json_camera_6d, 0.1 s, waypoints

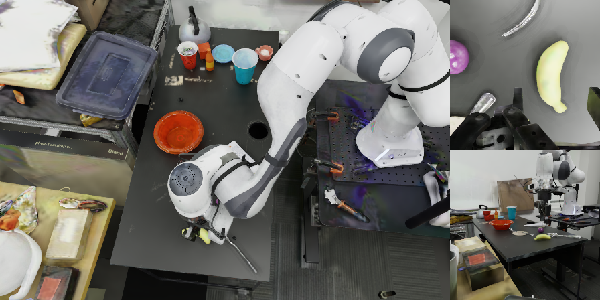R -71 218 964, 3 47 88, -40 81 -42, 57. Camera 1064, -1 -46 -89
{"arm": {"position": [-0.071, 0.218, 0.964], "rotation": [0.915, 0.344, -0.211, -0.403, 0.815, -0.417], "gripper": 0.057}}

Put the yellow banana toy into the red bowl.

{"arm": {"position": [-0.085, 0.222, 0.968], "rotation": [0.919, 0.348, -0.187, -0.395, 0.821, -0.412], "gripper": 0.057}}
